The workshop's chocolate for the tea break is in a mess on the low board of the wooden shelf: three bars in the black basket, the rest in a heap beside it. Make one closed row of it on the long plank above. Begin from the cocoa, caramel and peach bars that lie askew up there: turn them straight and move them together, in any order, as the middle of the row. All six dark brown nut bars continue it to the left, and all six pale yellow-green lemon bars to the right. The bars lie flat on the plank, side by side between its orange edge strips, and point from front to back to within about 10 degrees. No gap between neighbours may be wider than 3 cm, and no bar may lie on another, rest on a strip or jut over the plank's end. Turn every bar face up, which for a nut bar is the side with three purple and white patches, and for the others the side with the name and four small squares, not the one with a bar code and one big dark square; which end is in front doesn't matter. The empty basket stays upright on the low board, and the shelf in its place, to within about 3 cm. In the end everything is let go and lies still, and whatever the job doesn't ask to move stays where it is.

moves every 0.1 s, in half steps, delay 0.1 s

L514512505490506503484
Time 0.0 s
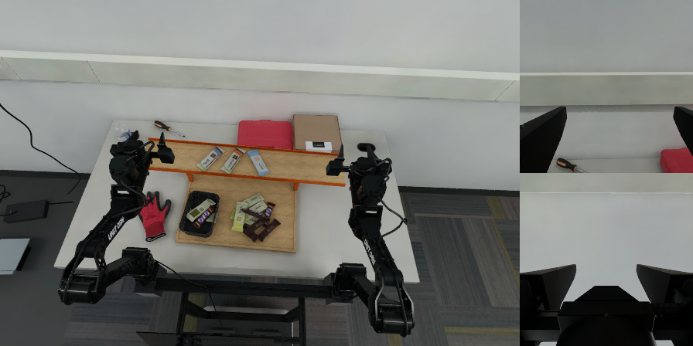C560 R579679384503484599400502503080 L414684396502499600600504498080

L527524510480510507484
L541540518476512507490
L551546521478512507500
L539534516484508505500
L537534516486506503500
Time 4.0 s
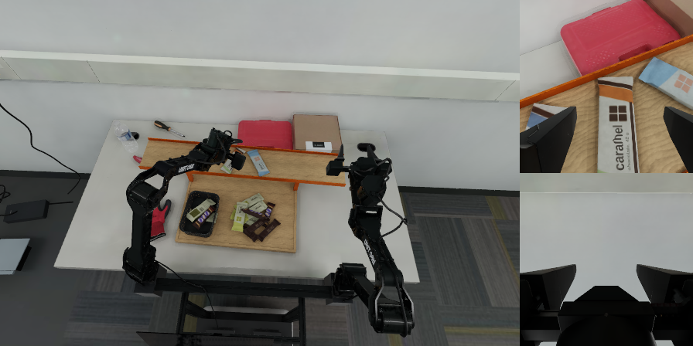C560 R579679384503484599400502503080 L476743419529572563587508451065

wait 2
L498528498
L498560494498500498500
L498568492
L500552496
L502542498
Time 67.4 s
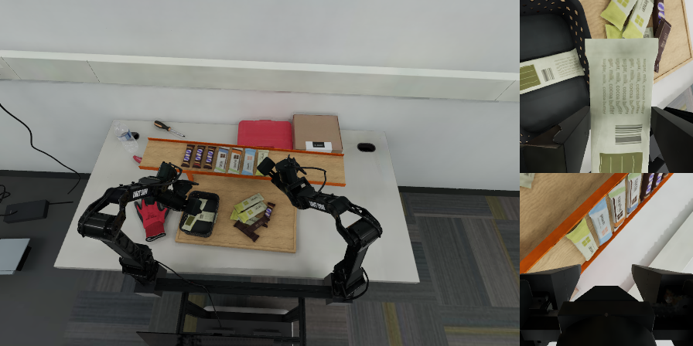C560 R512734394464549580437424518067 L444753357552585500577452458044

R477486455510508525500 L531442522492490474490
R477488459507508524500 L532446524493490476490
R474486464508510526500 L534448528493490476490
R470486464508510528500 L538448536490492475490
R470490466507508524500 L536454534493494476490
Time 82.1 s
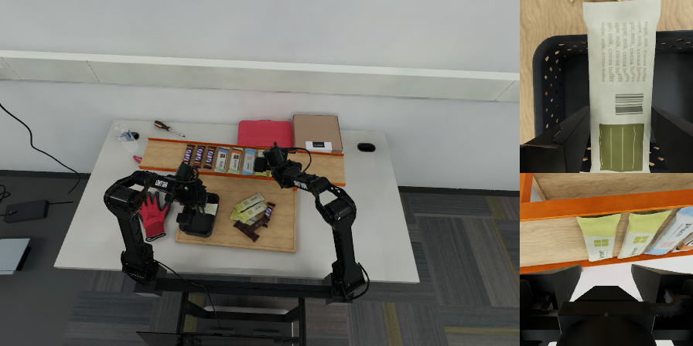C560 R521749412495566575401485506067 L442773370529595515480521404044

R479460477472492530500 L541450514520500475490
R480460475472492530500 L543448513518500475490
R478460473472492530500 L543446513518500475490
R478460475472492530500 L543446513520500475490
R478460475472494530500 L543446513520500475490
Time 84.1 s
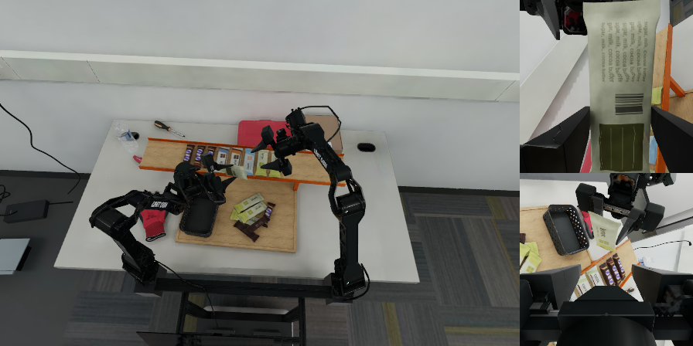C560 R499709388413549496454422543067 L482719383582513556527577442044

R481484485483496519500 L516470507513500485490
R481494487489498511500 L514478505511500485490
R477502487491498509500 L514480505513500483490
R479502489493498508500 L512478505513500485490
R481502491496498504500 L506486504507500492490
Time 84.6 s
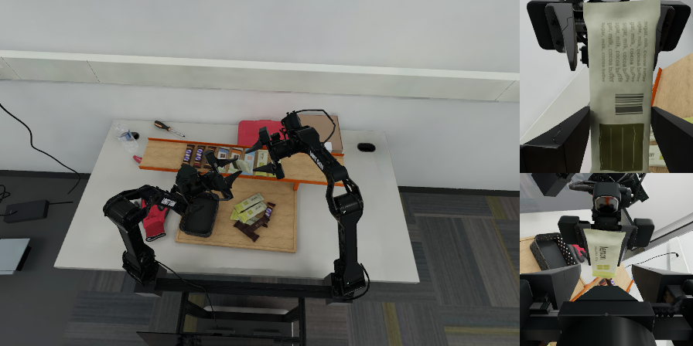C560 R493706384407536487463423552067 L486712384582494556539578452044

R486502493 L502496502
R488502493
R490502495
R494500496
R494500496
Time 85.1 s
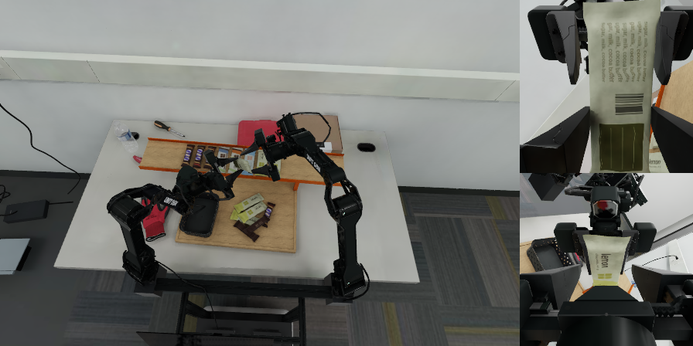C560 R490706382407534487464423552067 L487711385582491556541578453044

R492502493
R492502495
R496502496
hold
hold
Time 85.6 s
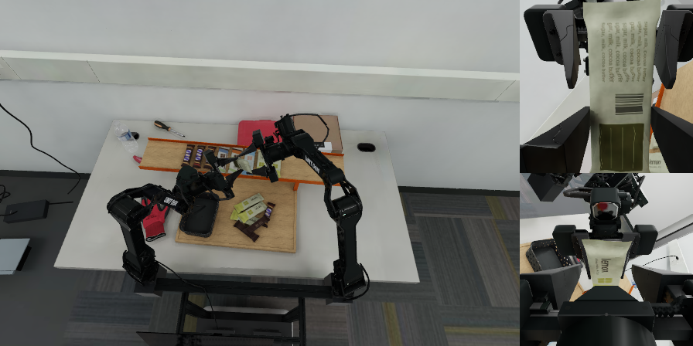C560 R488706382407534487464423553067 L487711385582491556541578453044

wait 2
R498500498
hold
R496498498500500500462
R498500498500500500462
R500500500500500500474
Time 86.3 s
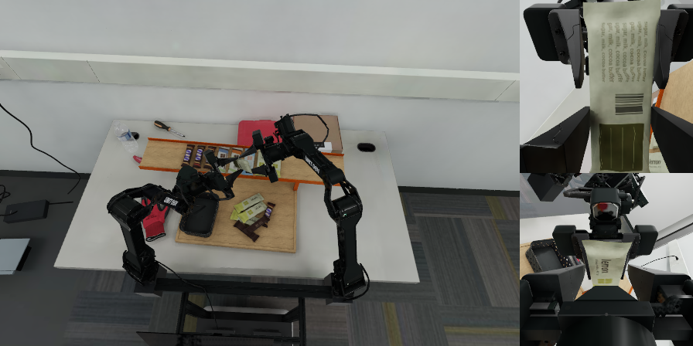C560 R488706381407534487464423552050 L487711385582491556541578453044

R500500500500500500487
R500500500500500500487
R500500500498500500487
L500500500500500500523
L500500500500500500523
L500500500500500500517
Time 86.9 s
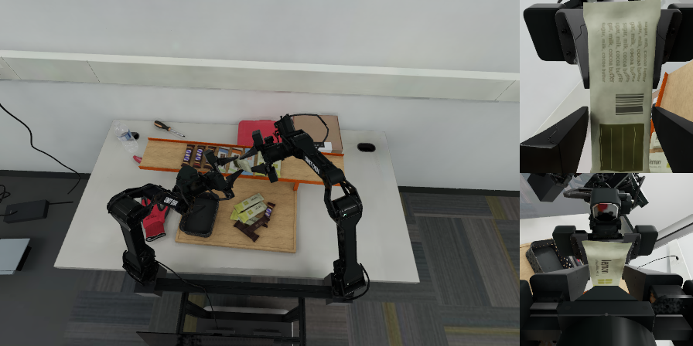C560 R488706381407534487464423553044 L487711385582491556541578453055

L500500500
hold
hold
R508500505506502496490 L494500496
R519500509509502489490 L487498491
R527508514515502481490 L479504483496498502500
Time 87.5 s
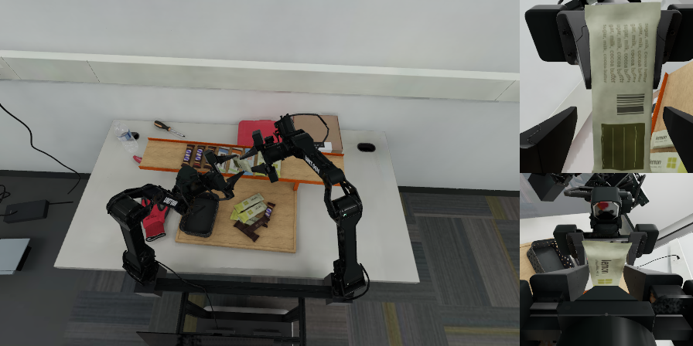C560 R489706382408536487463423552044 L486711384582491556541578453064

R529516518519502477490 L473504480492496502500
R531528520520502473490 L465510480480488503500
R536532524520502473490 L459516484470482502500
R540536526520500473490 L457526489466478504500
R540540526520500473490 L457526491466478504500
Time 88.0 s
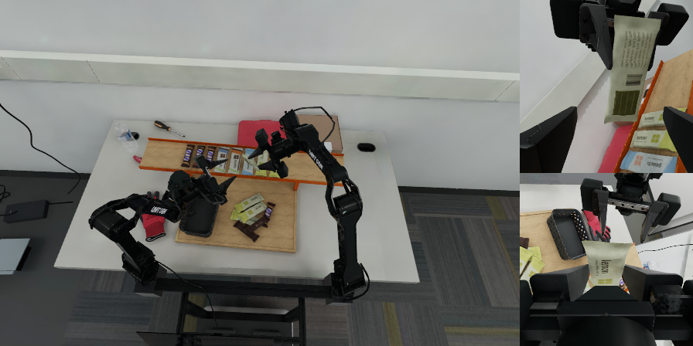C560 R497712386417556495447425540044 L478713380577501564544572446064

R540540526520502471490 L457528493466478504500
R540540526520502471490 L458530495466478504500
R540540526520502473490 L458530495466478504500
R540542526520500473490 L458530495466478504500
R542540527520502473490 L458530495466478504500
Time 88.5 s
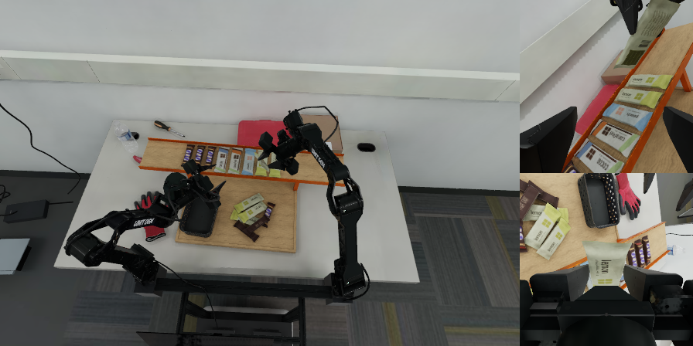C560 R507722393433574507430434528044 L468719378563524574553557437064

R540540526520502473490 L460530494466478504500
R540540526520502471490 L458530495466478504500
R540540526522500471490 L458528495466478504500
R540540526522500473490 L458528495466478504500
R540540526520500473490 L460528494466478504500
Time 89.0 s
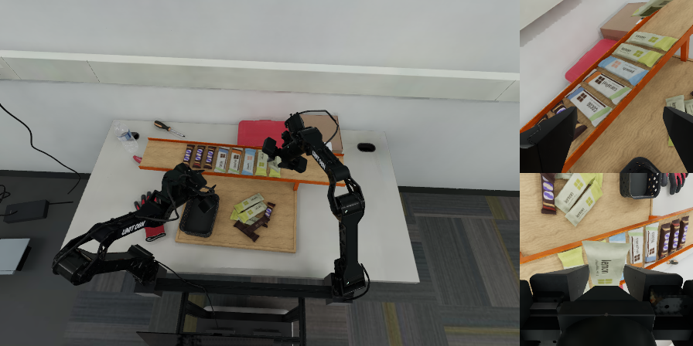C560 R517733399453586521416449517044 L457726377547548574564540434064

R540540526520502473490 L460528494468478504500
R540538524520502473490 L460530494468478504500
R540540524520502473490 L459530492466478504500
R540540526520500471490 L459530492466478504500
R538540526520502471490 L460530494466478504500
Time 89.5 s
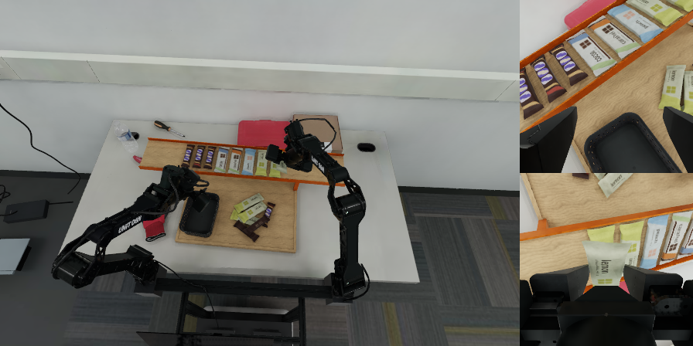C560 R527743405473589537406468510044 L447732375531570565575524438064

R533538522518502475490 L464526496470480504500
R523524515513502483490 L476520495480486501500
R517520511511500485490 L480516497484488501500
R517518511511500485490 L482516497482488501500
R517520509509500485490 L482516497482488503500
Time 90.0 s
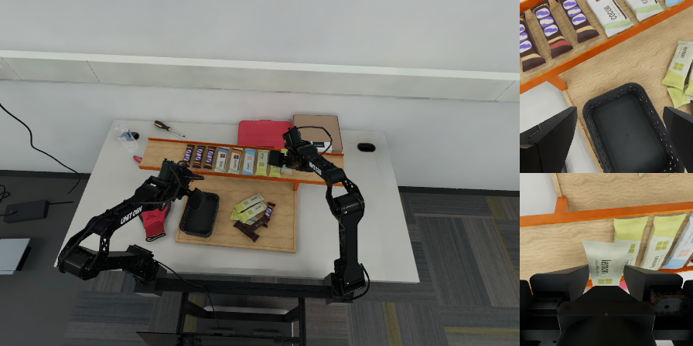C560 R534750409489587549402483507044 L440737374520582553583514446064

R514516507507500488490 L488514497486492503500
R508508504506500494490 L492508498492496500500
R504506504505500492490 L494506498492494500500
R504510504505500492490 L494508498490492501500
R506508506507500490490 L496510498488492501500
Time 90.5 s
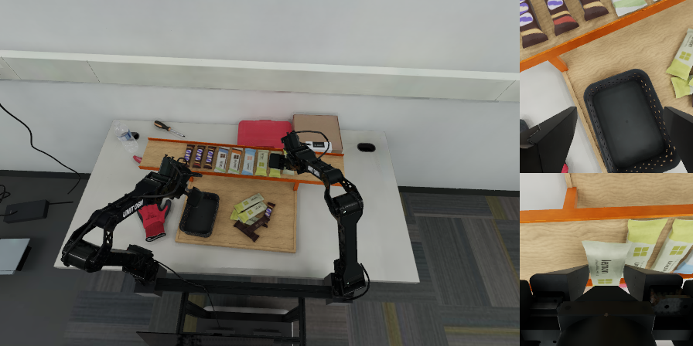C560 R536754411496584554401491506044 L438740374516588545586510450064

R506512504507500490490 L496510498488492501500
R506510502507502490490 L494508498486492503500
R504508502505500492490 L496506498490494503500
R504504502 L496504498496496500500
hold
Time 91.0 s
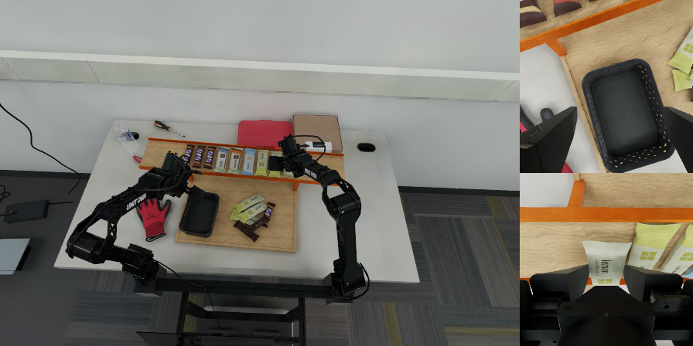C560 R537756412502581558400499506044 L437742374512592538589507454064

hold
hold
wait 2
R500512500500500496490
R500526500498498494490
R500528500
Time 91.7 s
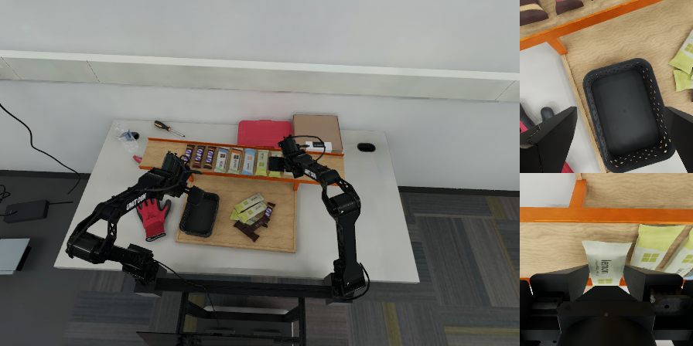C560 R538757412504581558400500506044 L436742374512592538589507455064

R500524500
R500516500
R500512500
R500508500
hold
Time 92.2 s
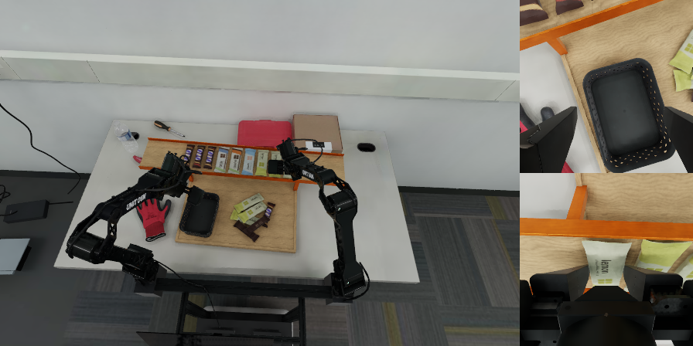C560 R538762412504581558400502505044 L436742374512592538589507455064

R500502498500500500514
R500500500500500500511
R498500498500500500508
hold
hold
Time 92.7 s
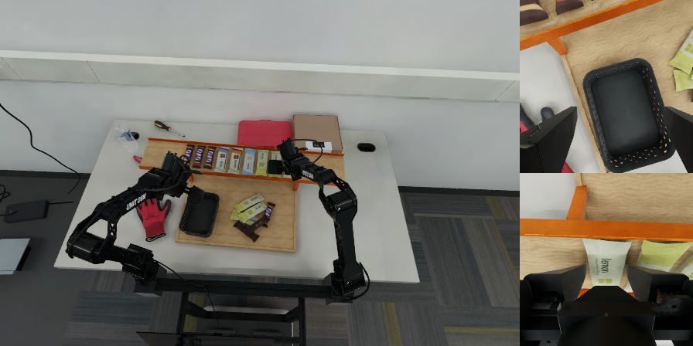C560 R538762412504581558400502505053 L436742374512592538589507455064

hold
R499490488
R499482478
R496472460494506502500
R495464450490514505500
R480482443486520505495
R466508440482524507494
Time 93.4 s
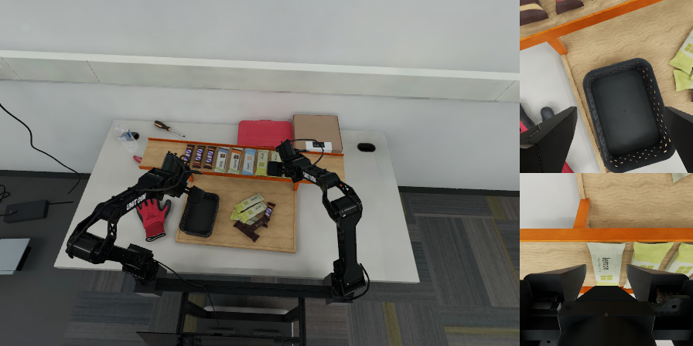C560 R537756404507584554401501511053 L436742374512592538589507455064

R469514450484520507500
R469516454486522507500
R465522450484524507500
R467522454484520505500
R467522456486520505500
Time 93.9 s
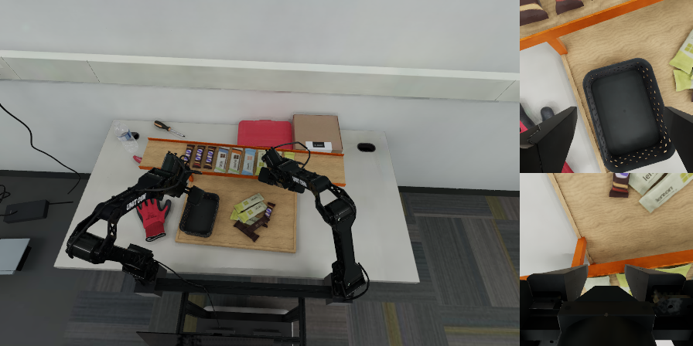C560 R528760390511591541405498531049 L436742374512592538589507455064

R463524450484522507500
R465522454486522507500
R465522456486520507500
R461526452484522507500
R467522456486522507500
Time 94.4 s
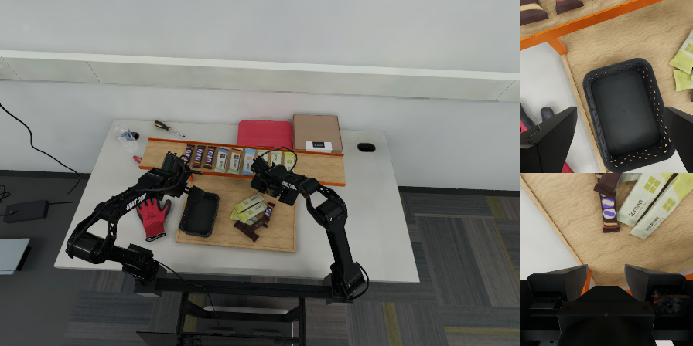C560 R521765381514595530411499545049 L436742374512592538589507455064

R467522456484522507500
R463526452482524507500
R465524456486520505500
R470522464488518505500
R476520469488516505500
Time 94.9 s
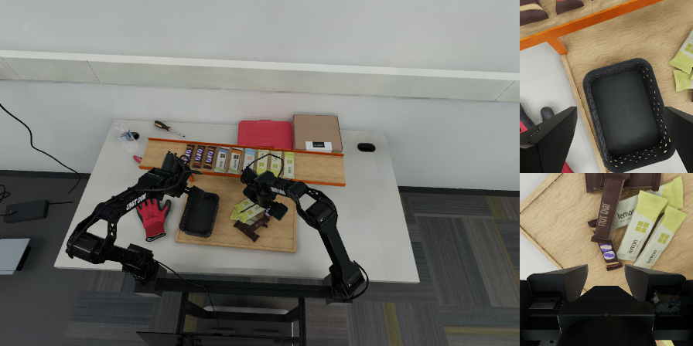C560 R512772368513598513422502563049 L436742374512592538589507455064

R478516471488516505500
R481514477490512505500
R487510485494508502500
R489510489494508502500
R493510488494510502500
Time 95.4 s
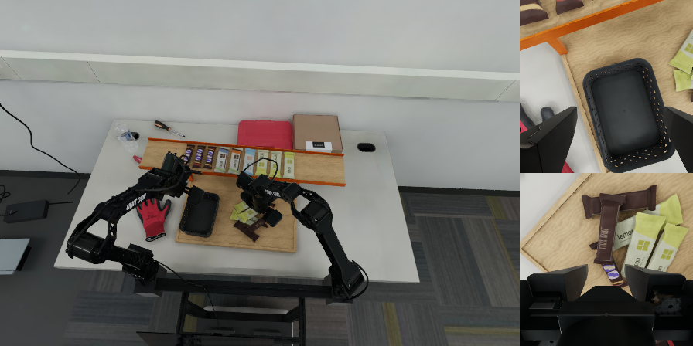C560 R507775362511599504429505571049 L436742374512592538589507455064

R491508491494510504500
R493510490494508502500
R494508492494508502500
R493508490494508502500
R494508494494508502500
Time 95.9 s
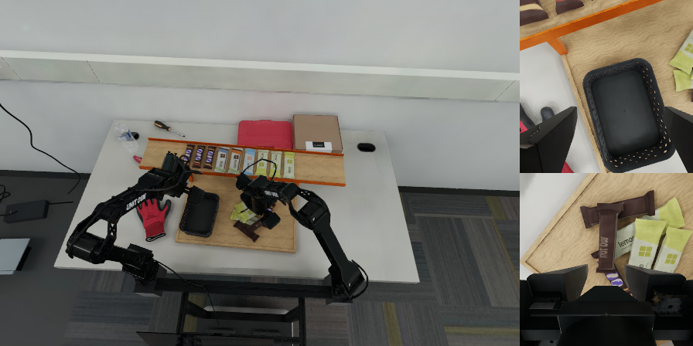C560 R506778360509600499435506576049 L436742374512592538589507455064

R496506494496506502500
hold
hold
hold
hold
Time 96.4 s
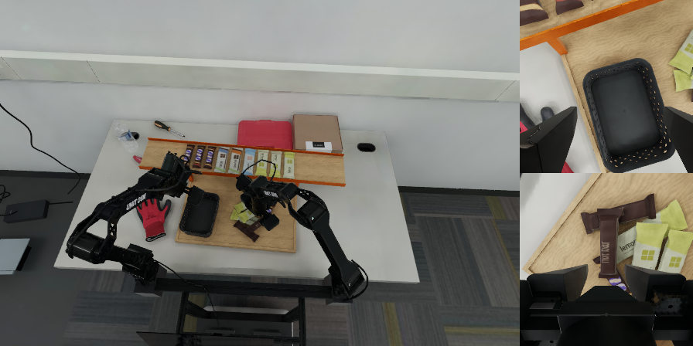C560 R505779359508600496438508578049 L436742374512592538589507455064

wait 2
R500524500
R502548498
R502554498
R500544498
R500532500
R500528498
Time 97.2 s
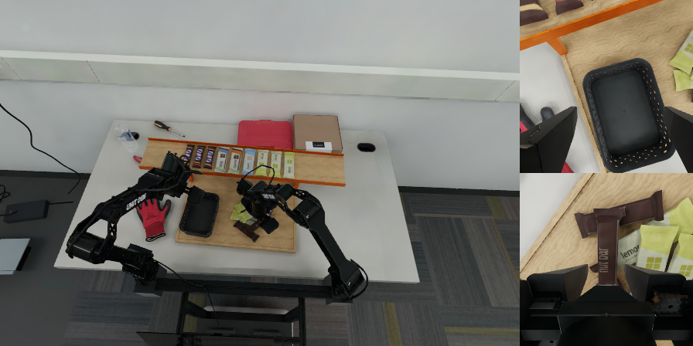C560 R505788359507600496438507578049 L436742374512592538589507455064

R500518498
R500514500
R500508500
R500506500
R500502500500500500465
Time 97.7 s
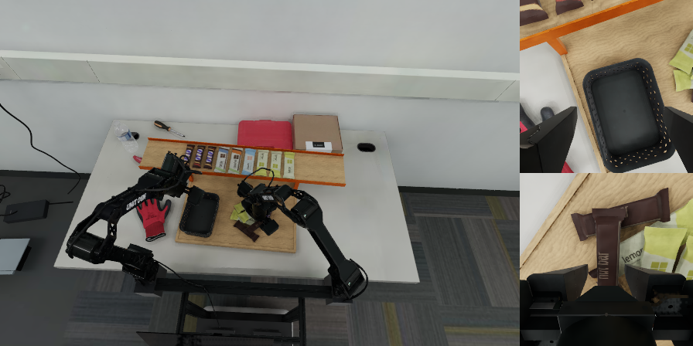C560 R506792358507600496438508578049 L436742374512592538589507455064

R498500500500500500465
R500502500500500500477
R500500500500500500486
R502502498500500500486
R500502498500500498486
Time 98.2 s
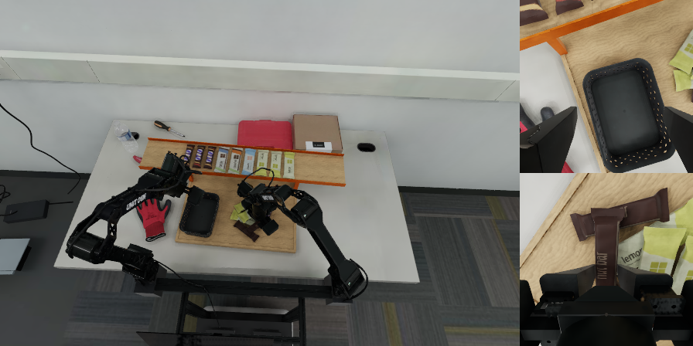C560 R506792358507600496438507578029 L436742374512592538589507455064

hold
hold
L506498502501492486490
L512498501502484472490
R500492500 L518498503502480464493
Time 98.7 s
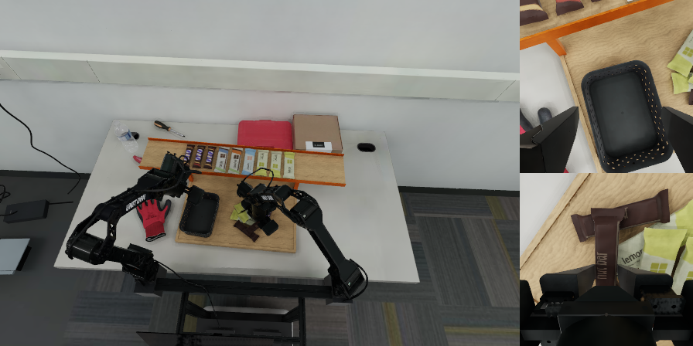C560 R505792358508600496438508578029 L437742374516591539591502458059

R500482502 L522496505500480464500
R500470502504498508490 L526496506500482464500
R496458506511498517490 L528494506500484462500
R489454515518498525490 L532492506498486462500
R481450521522496529490 L532492506496486462500
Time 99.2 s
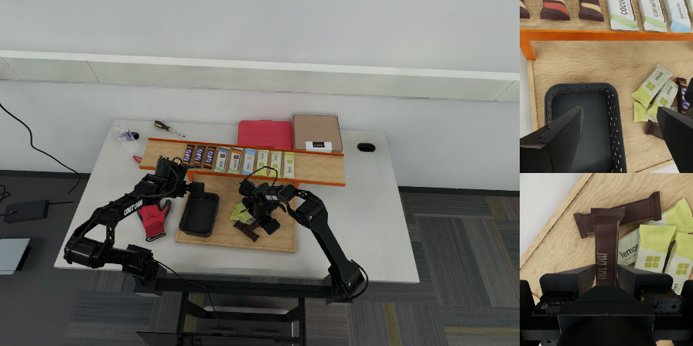C560 R505786359501600501437500578029 L443741375537582544592472474055

R480450525524496531490 L530494506494488460500
R478450527524496533490 L530492506494488460500
R480452529522496533490 L530494506494490460500
R478450531522496533490 L532494506492492460500
R476450530522496533490 L530494506490494461500
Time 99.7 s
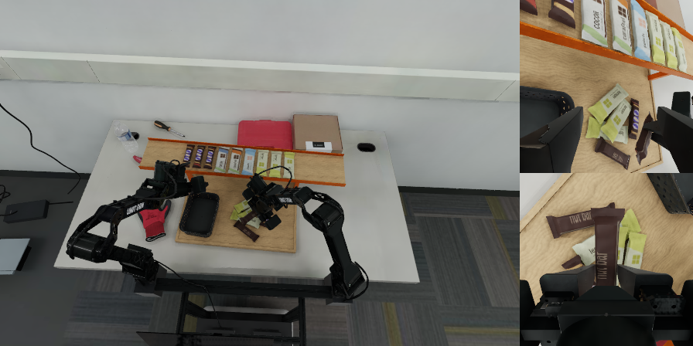C560 R500774366474594520439468573029 L451739377558568546580442486055

R478452529524496531490 L530494506490494461500
R480452531524496531490 L530494504488496461500
R478452527522496531490 L532494504486500461500
R478452527522496533490 L530492504486502463500
R478450529522496533490 L530492504486504463500
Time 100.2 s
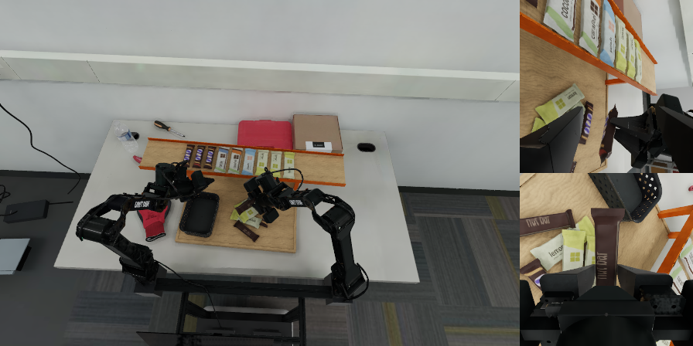C560 R494763373449579535450440562029 L458737379576549543556417495055

R478452529522496533490 L530494504482506463500
R480452527522496531490 L530494502480508463500
R480450527524496531490 L530492504480512465500
R478452527524496531490 L530492504480514467500
R478454527522496533490 L530494502480516469500
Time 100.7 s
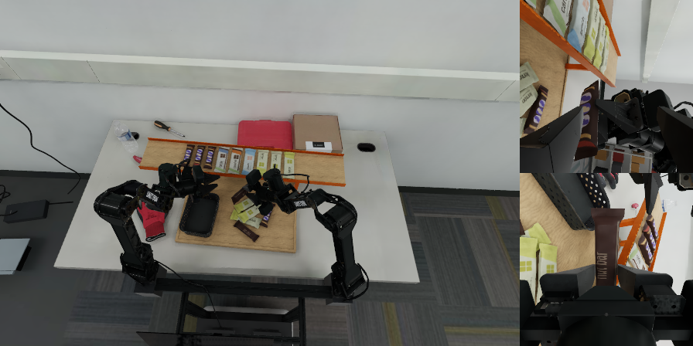C560 R488751380429553546468417546029 L466736380591528532527404508055

R478454527522496533490 L530496498478518471500
R487470519513498519490 L518496499487512483500
R489474515513498517490 L518498499491510491500
R487470517515498519490 L520502497494508492500
R487470517515498519490 L520500499494508492500
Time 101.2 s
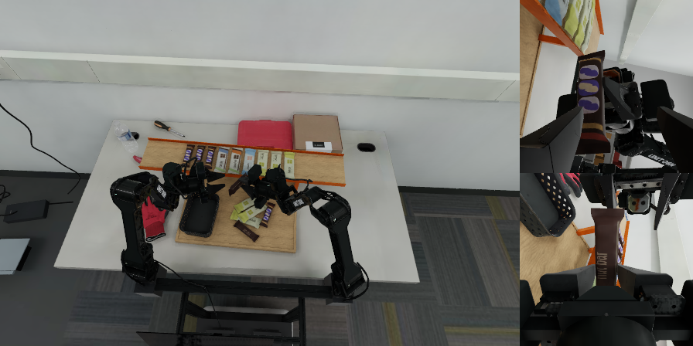C560 R484742386419530551486407533029 L472735380597515519511402518055

R489474513515496521490 L516500497496504496500
R491482511515496521490 L516500499
R493484510513498519490 L516500499
R492488506509498511490 L508500500
R496494504 L508500500
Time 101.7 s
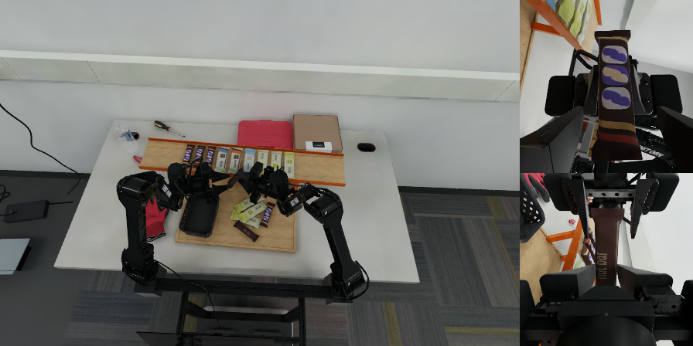C560 R482737389415510552502402522029 L476735380598513515509402520055

L510500499
L512500499
L512500499
R500496502 L510500499
L506502500
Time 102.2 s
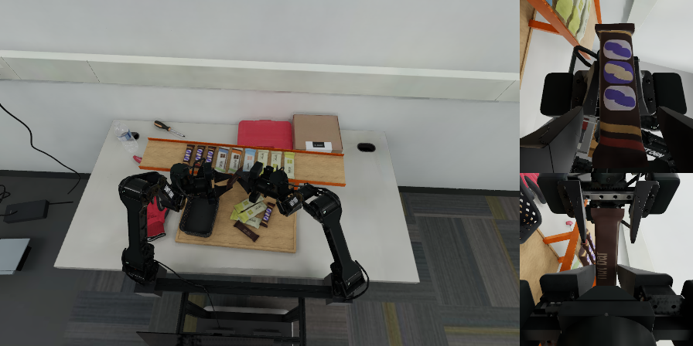C560 R481737389415509551503402521029 L478735379598513515509402520055

hold
hold
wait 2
L494500504
L490502505
L492502504498500500460
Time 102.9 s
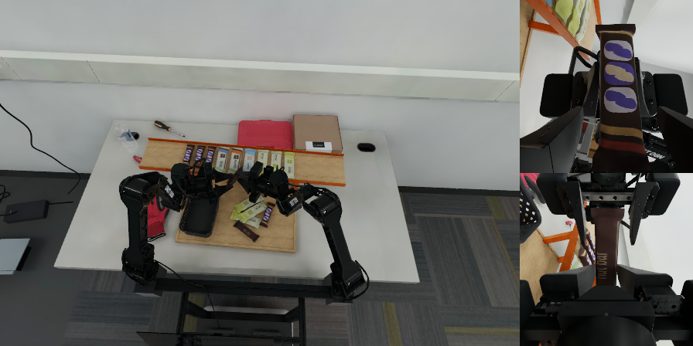C560 R481737389415509551503402521029 L478735380598513516509402520055

L496502502500500500460
L500502500500500500471
L500500500500500500486
L498500500500500500486
L500500500500500500486
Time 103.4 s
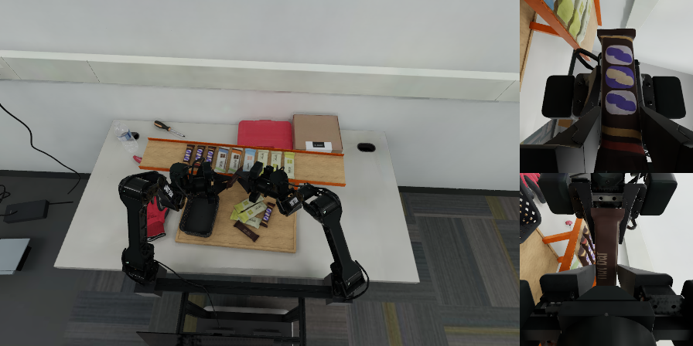C560 R481737389415508551503402521029 L478735380598512516509403520028

R500500498498500500523
R500500500498500500523
R500502500500500500518
hold
hold
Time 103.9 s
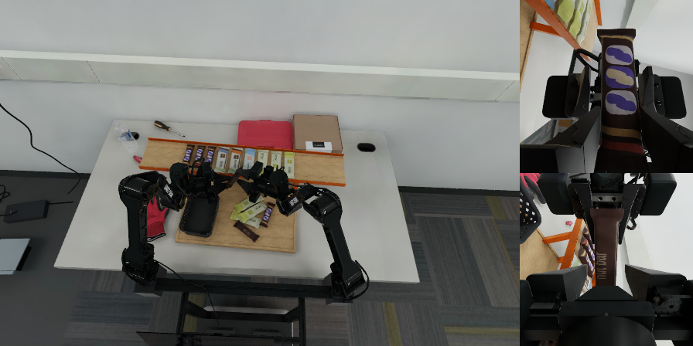C560 R481737389415508551503402521050 L478735380598513516509403520028

hold
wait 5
R506496496 L492500500502500506490
R511498491 L482502503505498512490
R521498489500498498500 L475502510509498517490
R527498486502498496500 L471504514509498521490
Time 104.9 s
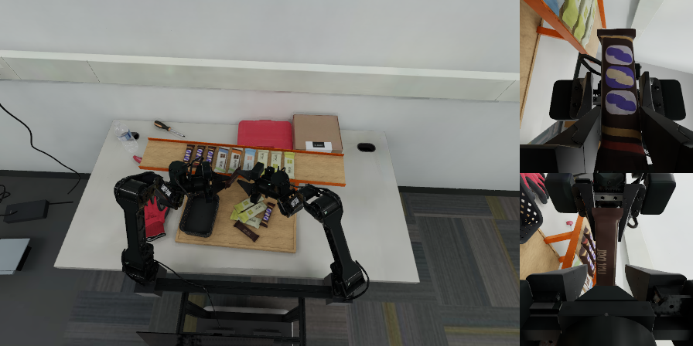C560 R483737388415509551503402522050 L475735381597518517514403518028

R531500480507488484500 L467504522512496525490
R533508476508480473500 L466504526514496527490
R520518473510474469500 L462506534512496529490
R508534471510474469500 L460506539512498527490
R496536472512474469500 L460504541512498527490
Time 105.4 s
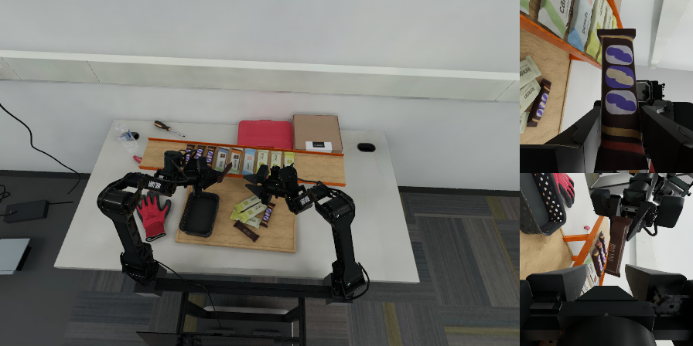C560 R489739382411522539483403515050 L467737387590537521536407509028

R493536476512476469500 L460506541514496527490
R493534476510476469500 L460506541514496529490
R494536474510476469500 L460508539512496529490
R494536474510476469500 L458506539512498527490
R494534474512476469500 L456508539514498527490
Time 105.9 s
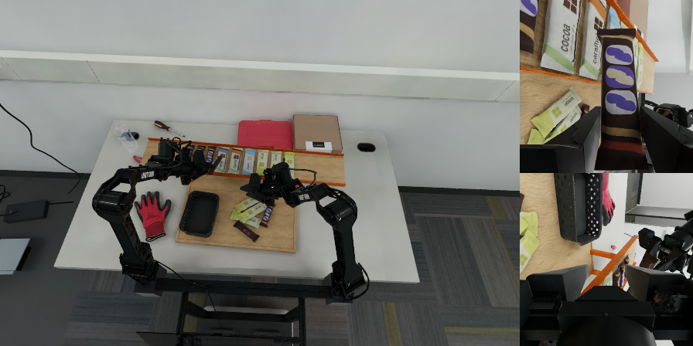C560 R488749375413543522456410500050 L457738397578555528558418501028

R496534472512476469500 L458508539512496527490
R498534472512474469500 L456510539512496529490
R500536472510476469500 L454508537514496529490
R500534472510476469500 L454508533514498529490
R502534470510476469500 L452510533512496527490
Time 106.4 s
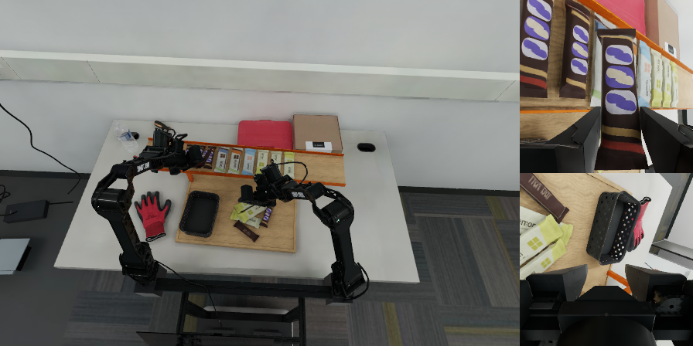C560 R487758368424564509436426479050 L446740406562569536576435494028

R504534472510476469500 L454510533512496527490
R504536470510476469500 L454510531512498527490
R504534470510476469500 L452512529512498529490
R506534472510474469500 L452514527512496529490
R508532471512474469500 L449512525514496529490
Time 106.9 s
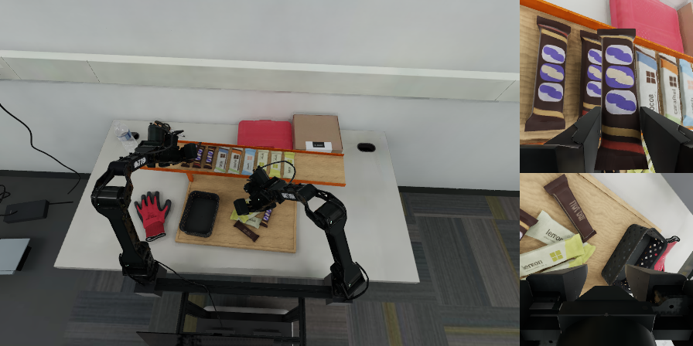C560 R488767360442582500426447459050 L434742413544578545589456490028

R508534471512476469500 L447514523514496527490
R508534471510476469500 L447516521512496527490
R510534473510476469500 L451520515510498527490
R511532475508478471500 L457520513510498525490
R507520486507486482500 L472516508507498518490
